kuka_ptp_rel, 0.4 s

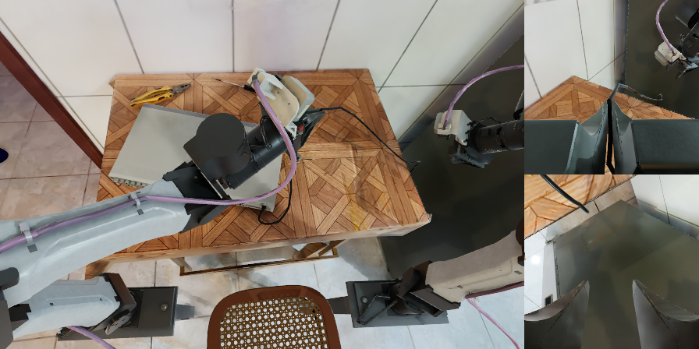R joints -32 97 79 -58 -20 -103, 330 -486 139, 39 17 -91, 89 -31 33, 41. L joints -53 82 51 43 1 0, 282 -67 330, 58 -79 21, -81 -59 -1, 3. Camera -16 70 681, 45 -9 -89, -3 -100 9

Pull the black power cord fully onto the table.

R: PTP_REL {A1 1.02, A2 0.76, A3 -1.10, A4 0.94, A5 0.35, A6 -1.53}
R: GRIP(39.9)
L: PTP_REL {A1 5.73, A2 -6.92, A3 -6.88, A4 2.52, A5 3.66, A6 -1.20}
L: GRIP(0.0)
